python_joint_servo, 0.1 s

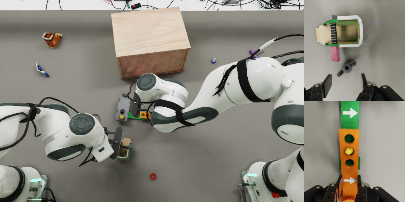R joints 47 26 12 -119 -14 135 -12, 287 -67 35, -1 -17 -98, 99 -14 1, 30. L joints -55 -6 -14 -162 -3 157 34, 134 184 69, 0 1 -100, -99 17 0, 58. Camera -60 -3 1028, 40 -3 -92, -3 -100 2
right.servo_j([0.819, 0.453, 0.210, -2.083, -0.246, 2.353, -0.208])
right.gripper.move(0.030)
left.servo_j([-0.953, -0.097, -0.247, -2.828, -0.054, 2.734, 0.587])
left.gripper.move(0.058)

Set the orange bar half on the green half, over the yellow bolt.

right.servo_j([0.817, 0.494, 0.207, -2.072, -0.250, 2.386, -0.216])
right.gripper.move(0.000)
